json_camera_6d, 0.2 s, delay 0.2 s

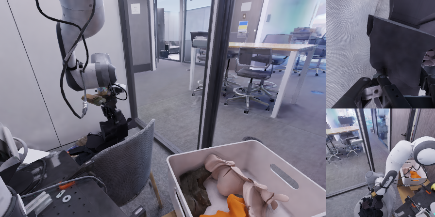R -256 80 828, 4 92 39, -77 -22 60, 45. Camera 545, -3 -91 -42
{"arm": {"position": [-0.256, 0.080, 0.828], "rotation": [-0.633, 0.330, -0.700, -0.773, -0.218, 0.596], "gripper": 0.045}}

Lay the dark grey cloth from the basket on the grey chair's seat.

{"arm": {"position": [-0.256, 0.191, 0.892], "rotation": [-0.640, 0.338, -0.690, -0.768, -0.247, 0.592], "gripper": 0.006}}
